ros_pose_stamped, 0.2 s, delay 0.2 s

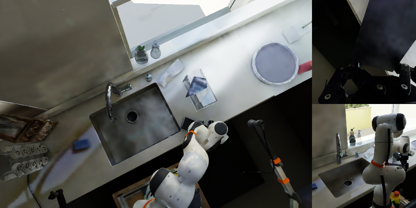R 214 -512 31, -9 -6 -99, 87 -49 -5, 77. Camera 384 -181 1332, 13 -6 -99, -44 -90 0
pose: {position: {x: 0.2138, y: -0.5119, z: 0.0310}, orientation: {x: 0.860, y: 0.507, z: -0.053, w: 0.001}}
gripper: {position: 0.0768}

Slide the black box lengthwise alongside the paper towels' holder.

pose: {position: {x: 0.2309, y: -0.4487, z: 0.0378}, orientation: {x: 0.931, y: 0.361, z: -0.045, w: 0.020}}
gripper: {position: 0.0769}
